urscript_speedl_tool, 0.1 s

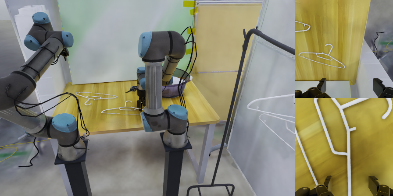R -37 854 1298, 0 100 -1, 37 1 93, 70. L -555 444 1220, -9 88 47, -98 -1 -18, 88. Camera 871, 0 51 86, 100 0 0

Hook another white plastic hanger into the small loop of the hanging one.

speedl(in_tool([0.000, 0.000, 0.000, 0.00, 0.00, -0.03]), a=5) # right
rq_move(63) # right
speedl(in_tool([0.000, 0.000, 0.000, 0.00, 0.00, 0.00]), a=5) # left
rq_move(0) # left
